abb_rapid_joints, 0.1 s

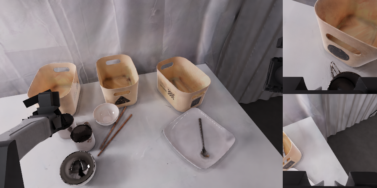R joints -31 76 78 -44 0 0, 298 -472 258, 63 -38 -67, -52 -85 -1, 21. L joints -7 112 74 -8 -23 -22, 486 279 66, 68 30 -67, 40 -92 0, 32. Camera -24 63 703, 67 -19 -72, -27 -96 0
T_ROB_R: MoveAbsJ [-31.2,75.8,77.5,-44.0,0.1,0.4], vmax, fine, tool0;
T_ROB_R: g_MoveTo 20.9;
T_ROB_L: MoveAbsJ [-7.3,112.2,73.9,-7.8,-22.8,-21.8], vmax, fine, tool0;
T_ROB_L: g_MoveTo 32.0;

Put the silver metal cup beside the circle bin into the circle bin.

T_ROB_R: g_MoveTo 21.2;
T_ROB_L: MoveAbsJ [-7.3,112.2,73.9,-7.8,-22.7,-21.8], vmax, fine, tool0;
T_ROB_L: g_MoveTo 31.7;
